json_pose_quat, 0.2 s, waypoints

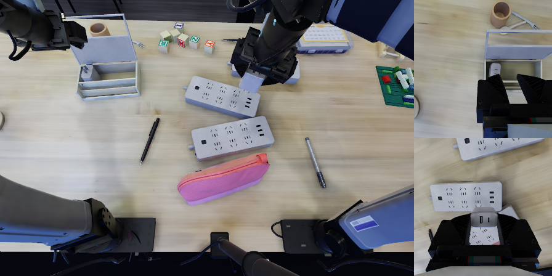R 345 -77 149, 32 0 -95, -34 -93 -11, 48. L 423 368 157, 58 7 -81, 13 -99 1, 38. Camera 16 41 522, 40 -2 -91, 1 -100 3
{"right": {"position": [0.345, -0.077, 0.149], "rotation": [0.029, -0.971, 0.180, -0.158], "gripper": 0.048}, "left": {"position": [0.423, 0.368, 0.157], "rotation": [0.016, -0.949, -0.065, -0.308], "gripper": 0.038}}

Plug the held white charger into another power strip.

{"right": {"position": [0.361, -0.089, 0.142], "rotation": [-0.037, -0.960, 0.151, -0.233], "gripper": 0.030}, "left": {"position": [0.432, 0.379, 0.105], "rotation": [0.024, -0.972, -0.062, -0.225]}}
